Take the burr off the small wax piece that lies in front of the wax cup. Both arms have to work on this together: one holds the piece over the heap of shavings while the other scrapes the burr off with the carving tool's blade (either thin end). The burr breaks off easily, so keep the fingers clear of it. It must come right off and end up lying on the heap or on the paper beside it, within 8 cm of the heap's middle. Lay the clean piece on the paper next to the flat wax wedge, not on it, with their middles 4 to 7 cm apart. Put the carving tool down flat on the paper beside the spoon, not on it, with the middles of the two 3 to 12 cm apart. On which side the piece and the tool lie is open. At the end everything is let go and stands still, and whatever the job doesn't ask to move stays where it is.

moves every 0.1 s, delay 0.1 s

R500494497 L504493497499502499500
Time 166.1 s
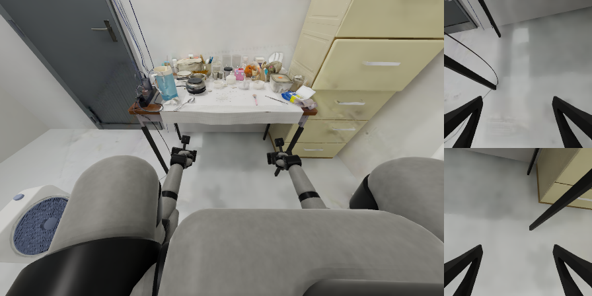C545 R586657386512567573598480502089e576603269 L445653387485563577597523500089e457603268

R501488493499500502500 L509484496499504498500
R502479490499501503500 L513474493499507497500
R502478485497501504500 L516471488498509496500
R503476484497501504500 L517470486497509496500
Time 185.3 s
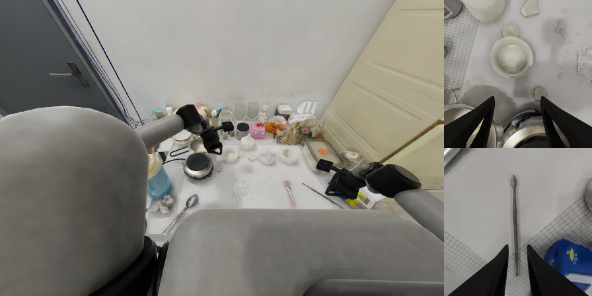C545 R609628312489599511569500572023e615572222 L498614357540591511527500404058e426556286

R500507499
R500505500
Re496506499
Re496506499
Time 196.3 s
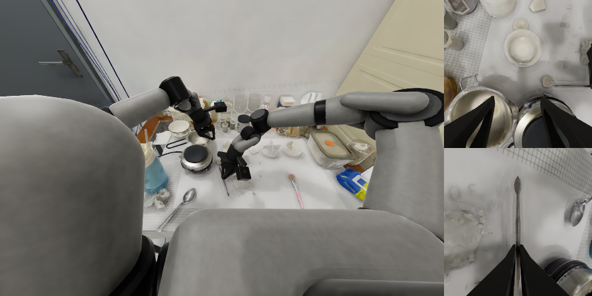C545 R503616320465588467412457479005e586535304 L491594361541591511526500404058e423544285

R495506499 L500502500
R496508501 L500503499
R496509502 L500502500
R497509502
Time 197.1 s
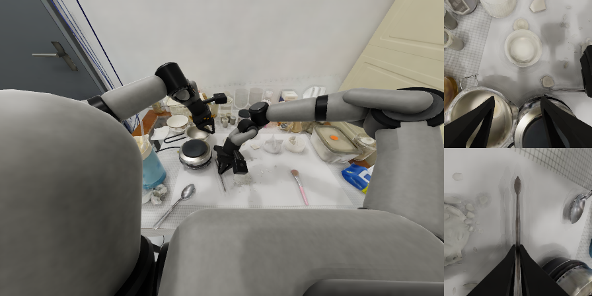C545 R499609321465588467412457480005e585534304 L491585361541591511526500404058e423539285

R498505505
R497504506 L500498500
R499507506
R499505506
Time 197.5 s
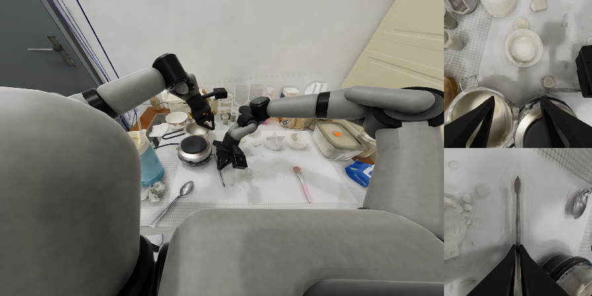C545 R499604323465588467412457480005e585534304 L491581361541591511526500404058e423537286

R498505506 L500497500
R502507502
R506505501
R508503502 L500497499
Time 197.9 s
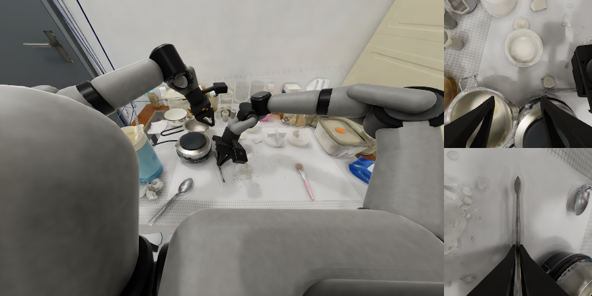C545 R498600324465587466412457479005e585533304 L491577361541591511526500404058e423535286

R508502502e498484500 L500497500
R509503502e497480500 L500497501
R506501501
R505501498
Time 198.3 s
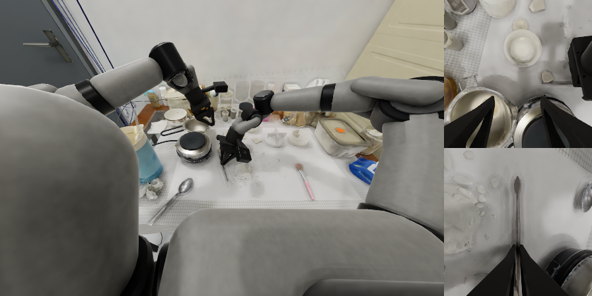C545 R502601326465587467412457481005e585529304 L491576360541591511526500403058e423534286

R507503498e499490499
R508503499e498487499
R507502501
R506502499
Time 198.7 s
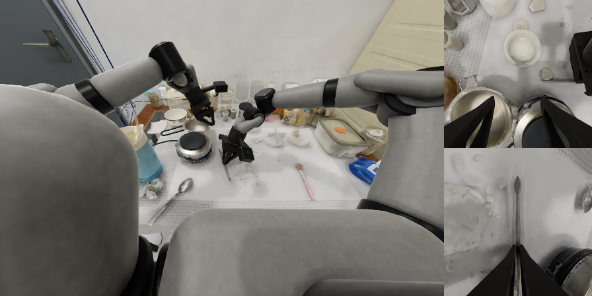C545 R503600326464587467412457480005e585526304 L491576360541591511526500403058e423534286

R508504498
R509503499
R508504499e500493499
R508504499e499492499
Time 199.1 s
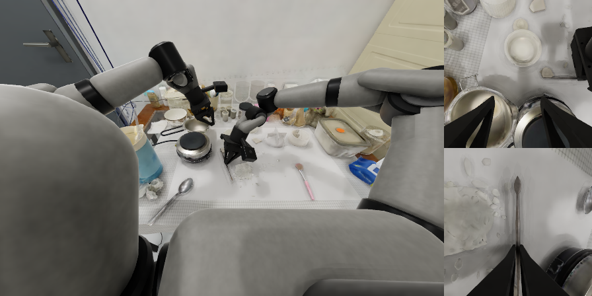C545 R505600326464587467412456480005e586525303 L491576361541591511526500404058e423534286

R509503499
R508503498
R507504499
R507504500
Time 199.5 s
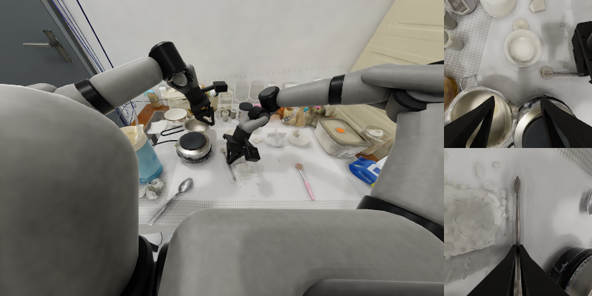C545 R508600326465587467412457480005e586523303 L491576361541591511526500404058e423534286

R508504499
R506501499
R501498497
R498496496e495490499
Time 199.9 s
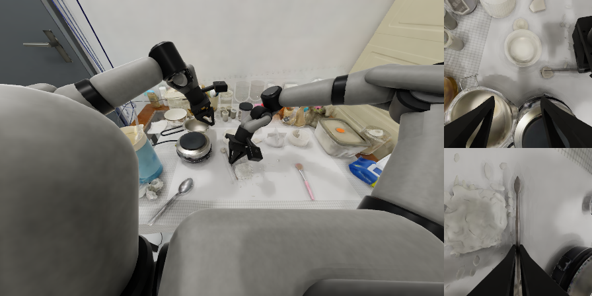C545 R510600327465588467412457480005e587523302 L491576361541591511526500404058e423534286

R498496497e496491500
R499496497
R499496496
R500495496
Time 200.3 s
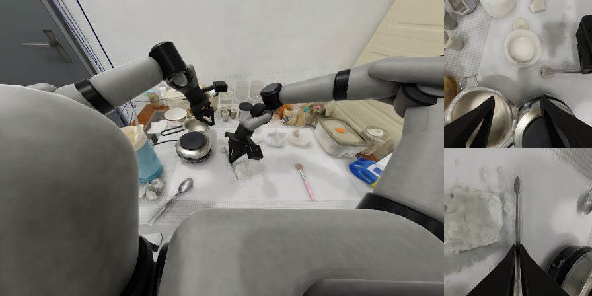C545 R509598326465588467412457479005e587521302 L491576361541591511526500404058e423534286

R501495497
R501499497
R502501498
R502503498
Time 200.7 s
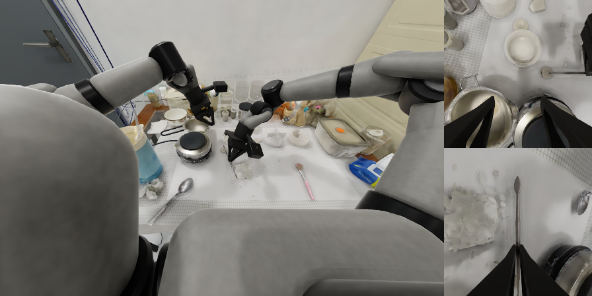C545 R509595326465587467412457479005e587519301 L491576361541591511526500404058e423534286

R502503498
R502502498
R502502498
R501502499
hold
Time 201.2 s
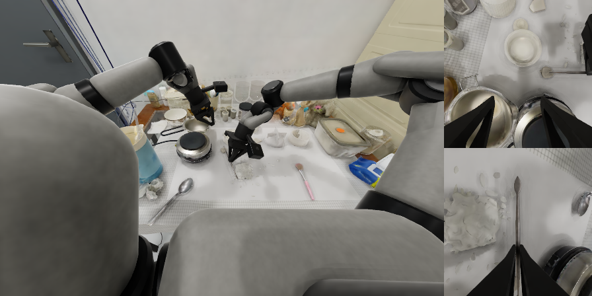C545 R509596325465587467412457479005e587519301 L491576361541591511526500404058e423534286

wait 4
R503498501500504499495
R505495501499509499495
R508490503499515498495
R511488504499519498495
R513487504499520498495e525492478
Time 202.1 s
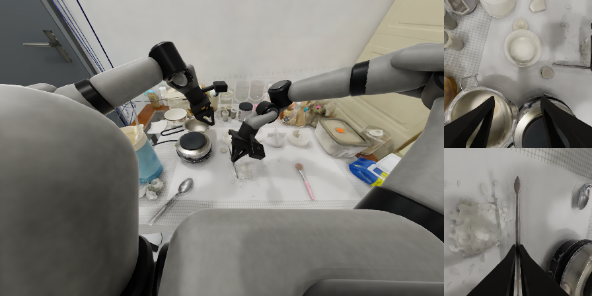C545 R512594325463588470409459494005e591515297 L491576361541591511526500404058e423534286

R513487505499520498495e526496478
R514490504499520499495 L501502499500504501500
R515492505499519498495 L502502499501509502500
R516495506498519498495 L504502501503515504481
